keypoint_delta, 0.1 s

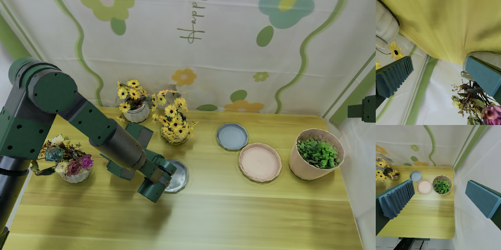R 364 415 301, 1 83 56, 100 0 -2, 86. L -243 742 418, -68 51 53, -40 34 -85, 86. Camera 818, 0 84 55, 100 0 0

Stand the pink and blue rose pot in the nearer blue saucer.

R500500500 L496526489484478464463504471
